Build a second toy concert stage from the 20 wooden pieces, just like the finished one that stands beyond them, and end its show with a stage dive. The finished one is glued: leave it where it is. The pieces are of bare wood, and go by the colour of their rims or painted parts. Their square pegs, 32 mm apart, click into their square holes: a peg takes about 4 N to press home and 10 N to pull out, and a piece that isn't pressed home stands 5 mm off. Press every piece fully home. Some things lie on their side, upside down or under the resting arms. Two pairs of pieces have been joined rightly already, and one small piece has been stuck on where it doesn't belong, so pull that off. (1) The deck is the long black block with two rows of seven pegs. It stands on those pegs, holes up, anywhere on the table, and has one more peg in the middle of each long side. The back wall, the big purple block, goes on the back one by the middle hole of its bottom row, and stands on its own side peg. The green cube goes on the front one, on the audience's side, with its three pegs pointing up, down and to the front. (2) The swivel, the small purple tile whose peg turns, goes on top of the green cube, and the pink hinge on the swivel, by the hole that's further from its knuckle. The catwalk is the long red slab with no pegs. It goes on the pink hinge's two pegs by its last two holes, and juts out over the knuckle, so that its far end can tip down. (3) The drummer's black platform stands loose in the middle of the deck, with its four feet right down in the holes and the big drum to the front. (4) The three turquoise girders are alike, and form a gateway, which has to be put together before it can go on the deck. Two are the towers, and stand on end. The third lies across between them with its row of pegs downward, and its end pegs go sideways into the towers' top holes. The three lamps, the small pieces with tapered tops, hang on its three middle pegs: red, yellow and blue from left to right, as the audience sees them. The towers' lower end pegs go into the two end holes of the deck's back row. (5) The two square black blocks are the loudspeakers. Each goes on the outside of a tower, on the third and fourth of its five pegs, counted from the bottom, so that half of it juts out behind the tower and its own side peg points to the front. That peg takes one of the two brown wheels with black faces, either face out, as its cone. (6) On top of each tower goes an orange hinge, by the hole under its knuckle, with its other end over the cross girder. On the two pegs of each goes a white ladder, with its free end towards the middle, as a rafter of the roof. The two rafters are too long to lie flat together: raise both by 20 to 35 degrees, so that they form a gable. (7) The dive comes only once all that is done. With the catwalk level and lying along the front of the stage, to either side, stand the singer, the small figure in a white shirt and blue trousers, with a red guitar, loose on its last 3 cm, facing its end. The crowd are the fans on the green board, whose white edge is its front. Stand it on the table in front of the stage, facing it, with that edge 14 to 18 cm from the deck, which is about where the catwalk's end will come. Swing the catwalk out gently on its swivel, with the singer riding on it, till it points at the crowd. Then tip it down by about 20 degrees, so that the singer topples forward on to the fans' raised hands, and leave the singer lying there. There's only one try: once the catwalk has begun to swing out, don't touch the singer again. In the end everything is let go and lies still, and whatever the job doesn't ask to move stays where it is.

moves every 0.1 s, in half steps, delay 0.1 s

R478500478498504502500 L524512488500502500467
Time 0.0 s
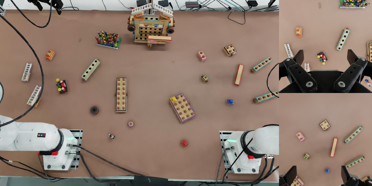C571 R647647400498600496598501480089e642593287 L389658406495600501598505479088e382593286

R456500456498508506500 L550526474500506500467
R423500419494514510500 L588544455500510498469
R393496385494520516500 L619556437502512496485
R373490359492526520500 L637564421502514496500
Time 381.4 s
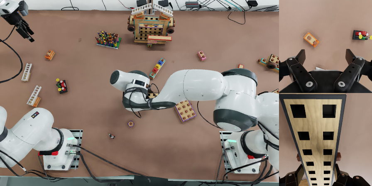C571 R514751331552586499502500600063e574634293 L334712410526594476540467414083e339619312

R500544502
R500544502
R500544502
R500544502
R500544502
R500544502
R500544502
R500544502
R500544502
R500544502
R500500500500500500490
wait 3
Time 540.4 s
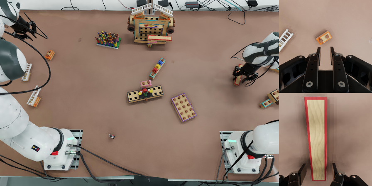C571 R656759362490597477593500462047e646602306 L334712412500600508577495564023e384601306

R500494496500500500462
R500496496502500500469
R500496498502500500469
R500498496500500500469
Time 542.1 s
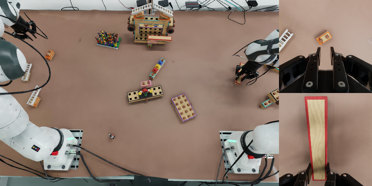C571 R655751362488596477593502462031e645599300 L334712412500600508577495564023e384601306

R380394483504522492490
R350434475504526492490
R334466473504528492490
R330486475504530494490
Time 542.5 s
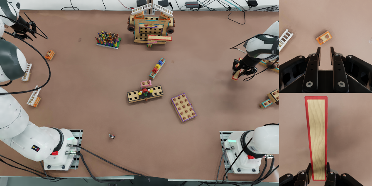C571 R634735360488597480588502452031e641592284 L334712412500600508577495564023e384601306

R332494481506534496490
R334494487506536496490
R336492489506538498490
R334488491506538498490
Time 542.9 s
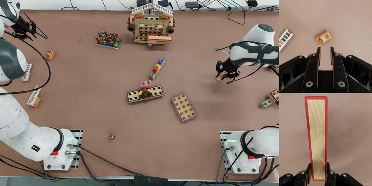C571 R609734357487598484580501439031e637591279 L334712412500600508577495564023e384601306

R334486491506538498490
R332486491506540500490
R328486493506540500490
R326486495506540502490
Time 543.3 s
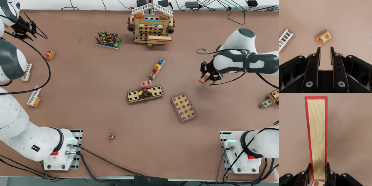C571 R588732354486598489569502428031e634591278 L334712412500600508577495564023e384601306

R320486497504540504490
R316490499504538504490
R312496500502538506490
R310504502500536506490
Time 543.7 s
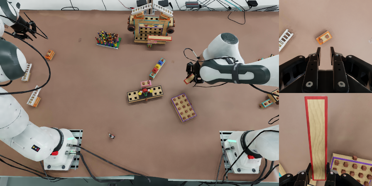C571 R564728351483599496554506416031e630591277 L334712412500600508577495564023e384601306

R310510506500534504490
R308514508498532502490
R306516506498532504490
R306516506498530504490
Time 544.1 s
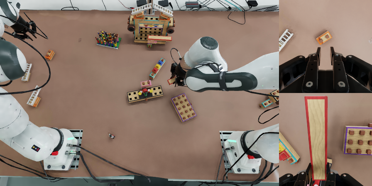C571 R536724348481598501537509408031e623594282 L334712412500600508577495564023e384601306

R310516506500526504490
R328518509500522502490
R346520511500520502490
R384538515498516500490
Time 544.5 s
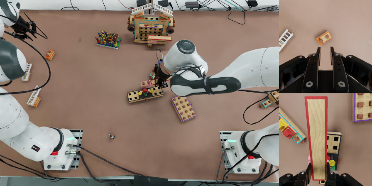C571 R512722346478597504527510404031e615598289 L334712412500600508577495564023e384601306

R416556517498512498490
R448556520498508496490
R466546520500506496490
R474534520
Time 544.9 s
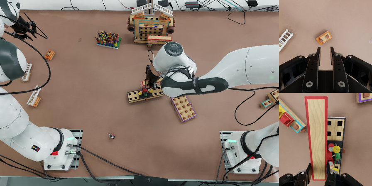C571 R505726346478597503523509403031e610602293 L334712412500600508577495564023e384601306

R476524516
R476522514
R476522512
R478522508
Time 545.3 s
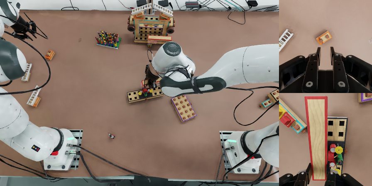C571 R504727347479598504523509403031e608603294 L334712412500600508577495564023e384601306

R482520506
R490514506
R496506506
R502498504
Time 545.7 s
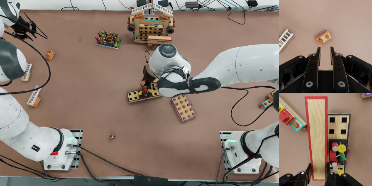C571 R501730348479598504522509403031e605605296 L334712412500600508577495564023e384601306

R504492500
R504492496
R504494496
R506494496
R506494496
R506494496
R506494496
R506494496
R506494494
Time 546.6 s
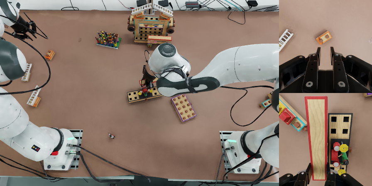C571 R501730349479598505521509403031e605606296 L334712412500600508577495564023e384601306

R506496494
R506500494
R506500494
R504502496
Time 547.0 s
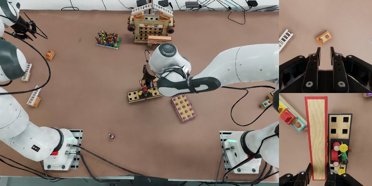C571 R501729348479598505522509403031e605605296 L334712412500600508577495564023e384601306

hold
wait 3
R500506500
R502512500502500500490
R504516500504500500490
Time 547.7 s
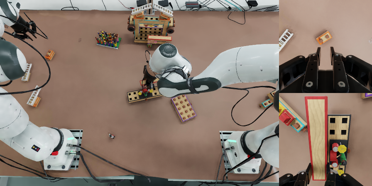C571 R502730348479598505522509403031e606605295 L334712412500600508577495564023e384601306

R504520502
R502520502
R500520504
R498516506
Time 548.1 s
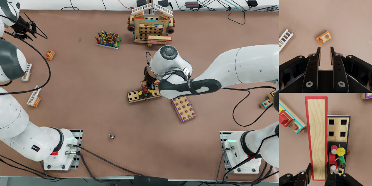C571 R503732347479598505522510403031e606605295 L334712412500600508577495564023e384601306

R496514508
R496512510
R494512510
R494512510
R494512510
R494512508
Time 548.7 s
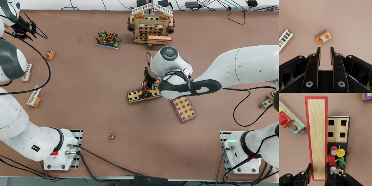C571 R503732347479598506522511403031e606605295 L334712412500600508577495564023e384601306

R494512506
R494510504
R494508502
R494504504
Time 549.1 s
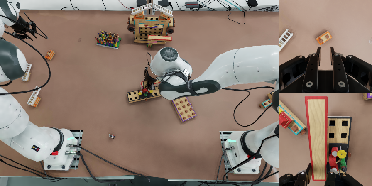C571 R503733348479598507522511403031e605605296 L334712412500600508577495564023e384601306

R496504502
R496504502
R496502502
R496504502
R498502502
hold
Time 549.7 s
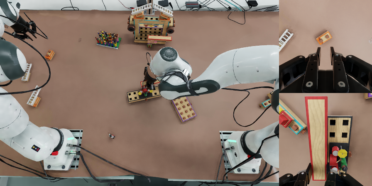C571 R502733348479598507522511403031e605606296 L334712412500600508577495564023e384601306

hold
R504502498
R504502498
R504502498
R504504498
R504504500
R506504502
R508504504
R510504506
R512504508
R514504510
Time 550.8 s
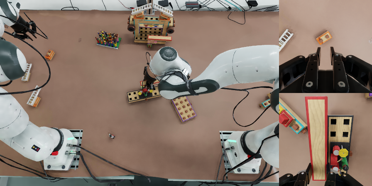C571 R502733348479597507521511403031e604606296 L334712412500600508577495564023e384601306

R514504512
R516506512
R516506512
R518506512
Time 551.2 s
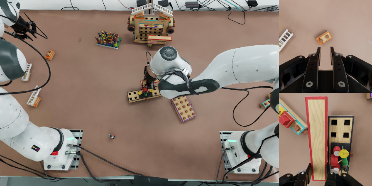C571 R503733349479597507521512403031e605606296 L334712412500600508577495564023e384601306

R518506514
R518506512
R518506512
R516506508
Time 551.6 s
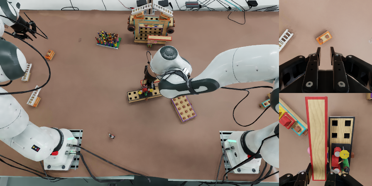C571 R503733350479597507521512403031e605606296 L334712412500600508577495564023e384601306

R514506506
R514506506
R514506506
R514506506
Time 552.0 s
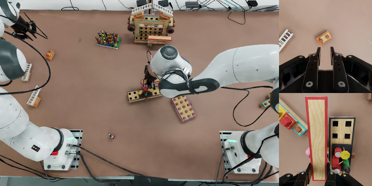C571 R503733350479597507521512403031e605606296 L334712412500600508577495564023e384601306

R512506502
R508504496
R504504492
R502502490
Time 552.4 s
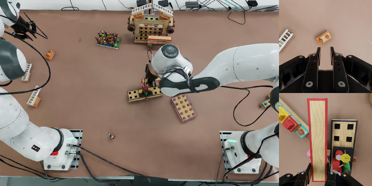C571 R505734352479598507522512403031e605606297 L334712412500600508577495564023e384601306

R502502490
R502502492
R502500492
R502500494
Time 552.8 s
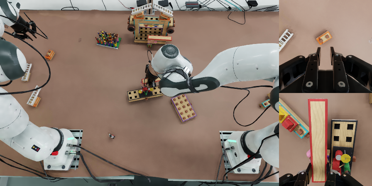C571 R505734352479598507522512403031e605606297 L334712412500600508577495564023e384601306

R502500494
R502500494
R502500494
R502500494
R502500494
R502500492
R502500492
R502498496494502502490
R502496498486504504490
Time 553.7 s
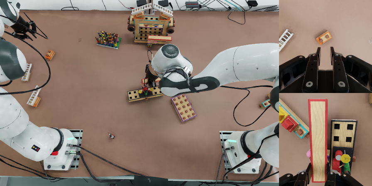C571 R505734352479598506522511403031e605606297 L334712412500600508577495564023e384601306

R500488498492502502490
R498482500502502498490
R494478498506500498490
R492472500506500498490
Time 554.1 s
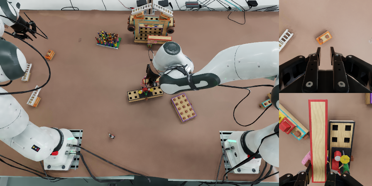C571 R506734351479598503521507402031e606606298 L334712412500600508577495564023e384601306

R494472504508502498490
R494470508508502498490
R494470510508502500490
R494470510508502500490
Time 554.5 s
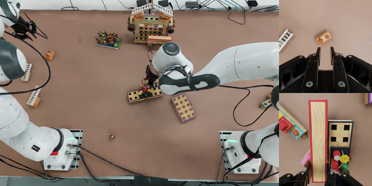C571 R506734350479598502522507403031e606606298 L334712412500600508577495564023e384601306

R494470510508502500490
R494470510508502500490
R494470510508502500490
R494472508506504500490
R492476504
R494486500
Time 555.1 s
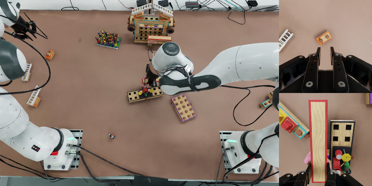C571 R505731351479598505520510403031e606605297 L334712412500600508577495564023e384601306

R498494500
hold
R502506502
R500506502
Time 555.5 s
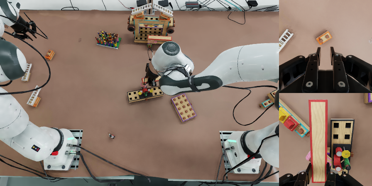C571 R505730351479598506520510403031e607604296 L334712412500600508577495564023e384601306

R498506500
R498506500
R498504500
R498504500
R498504500
R498504500
R496506496500500496490
R494508492502500490490
R490510490502500486490
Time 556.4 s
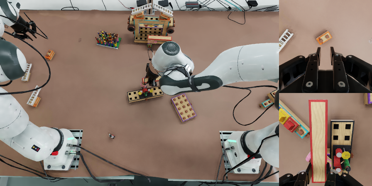C571 R506730351482598506520510403031e606605295 L334712412500600508577495564023e384601306

R484508490502500486490
R480508492502502486490
R480510496502502486490
R482510498502502484490
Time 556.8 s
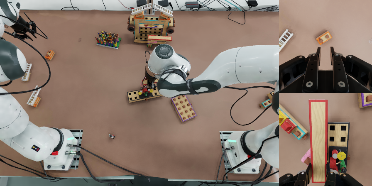C571 R505731348490599507521509403031e604605294 L334712412500600508577495564023e384601306

R482510498502502484490
R482512500502502490490
R484514504
R488514506
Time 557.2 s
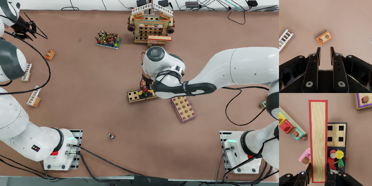C571 R504732347496600508521509403031e601607294 L334712412500600508577495564023e384601306

R492512506
R492508506
R490504506
R488502504
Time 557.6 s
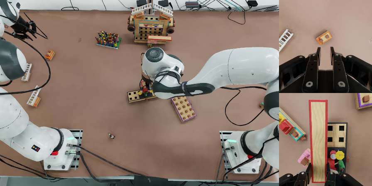C571 R504733347496600508521509403031e600608295 L334712412500600508577495564023e384601306

R488502504
R490504504
R494504502
R498504502
hold
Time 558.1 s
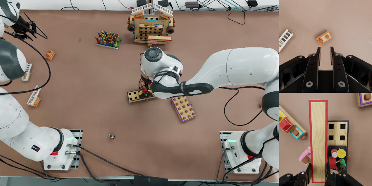C571 R503733348496600509521509403031e599608295 L334712412500600508577495564023e384601306

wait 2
R502502500
R502504500
R506504504
R508504506
R510504510
R512504512
R514504514
R514506514
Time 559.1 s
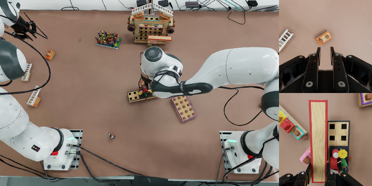C571 R503733349496600509520510402031e599608295 L334712412500600508577495564023e384601306

R514506512
R514506512
R516506514
R518506516
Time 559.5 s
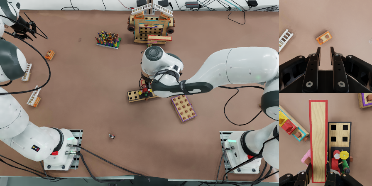C571 R504733350497600509519510402031e599608295 L334712412500600508577495564023e384601306

R516506512
R516506510
R514506508
R514506506
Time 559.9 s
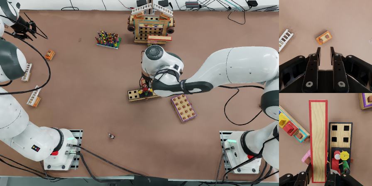C571 R504733351497599509519510402031e600608295 L334712412500600508577495564023e384601306

R514506506
R514506506
R512506504
R510506500
R506506494
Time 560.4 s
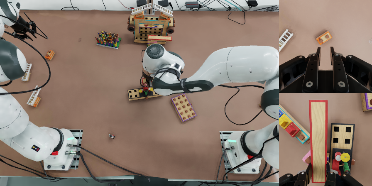C571 R506733353497599510520510403031e600608296 L334712412500600508577495564023e384601306

R504506490
R502506488
R502506488
R504506490
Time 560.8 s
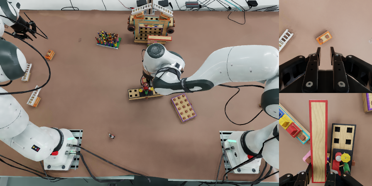C571 R505733353496599510521510403031e600608296 L334712412500600508577495564023e384601306

R504506490
R504506492
R506506492
R506506492
R506502494
R508500494
R510500498
R510502500
R512502500
R512504498
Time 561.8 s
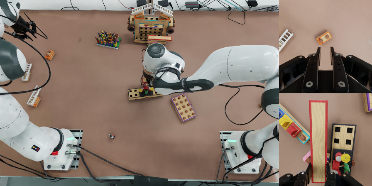C571 R506733354496599510521510403031e600608296 L334712412500600508577495564023e384601306

R510504496
R510506494
R510506494
R510506492
R510506492
R510506492
R510506492
R510506492
R510506492
R510506492
R510506492
R510506492
R510506492
R508506492
R508506492
R506502494492500500490
R502500498486500502490
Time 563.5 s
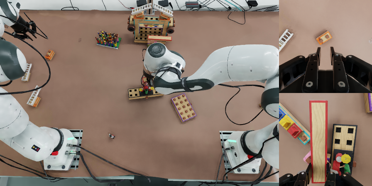C571 R506734354496599510521510403031e600608297 L334712412500600508577495564023e384601306

R502494498492500500490
R502488498502502496490
R496482496
R496478494
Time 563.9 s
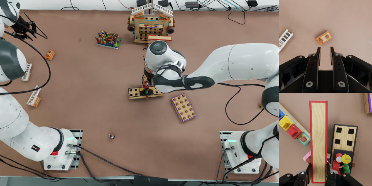C571 R507734354495600507522508403031e601608297 L334712412500600508577495564023e384601306

R498478496
R498478500
R498478502
R498478502
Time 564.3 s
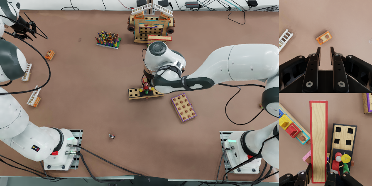C571 R506734354495600507522508403031e601608297 L334712412500600508577495564023e384601306

R498478502
R498478502
R498478504
R498478508
R496482510
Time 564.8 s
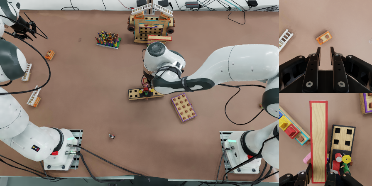C571 R507733353497600508521508403031e601608296 L334712412500600508577495564023e384601306

R494486506
R494494500
R496498498
R498502498
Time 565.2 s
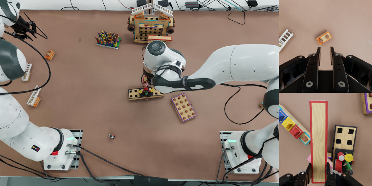C571 R506730354497600509521510403031e601608296 L334712412500600508577495564023e384601306

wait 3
R500504494498502504490
R502506490498506506490
R504510486498510508490
R506512482498512510490
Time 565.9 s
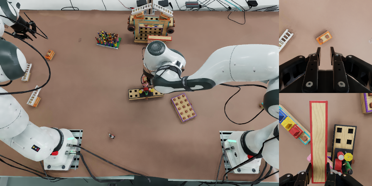C571 R506731354496600509519510402031e601607295 L334712412500600508577495564023e384601306

R508512478498512512490
R510508476498512512490
R510506478496508510490
R510504482496506508490
